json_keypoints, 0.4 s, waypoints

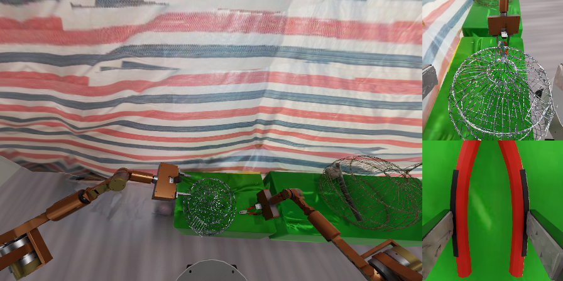R 524 -306 17, -4 29 -96, 99 14 0, 50. L 553 115 355, 6 -84 -53, -100 -6 -1, 84. Base. Camera 295 -2 998, 65 1 -76, 0 -100 0
{"right": {"points": [528.4, -340.5, 131.9, 489.2, -310.6, 17.1, 558.0, -300.9, 17.1]}, "left": {"points": [546.8, 216.5, 419.6, 501.5, 112.2, 355.0, 605.3, 118.4, 355.9]}, "base": [0.0, 0.0, 0.000]}

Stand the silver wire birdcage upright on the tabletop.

{"right": {"points": [526.3, -340.8, 138.6, 493.5, -310.2, 23.9, 548.3, -302.3, 23.7]}, "left": {"points": [546.7, 216.8, 419.5, 501.8, 112.1, 355.1, 605.5, 118.6, 356.2]}, "base": [-0.3, 0.0, 0.000]}
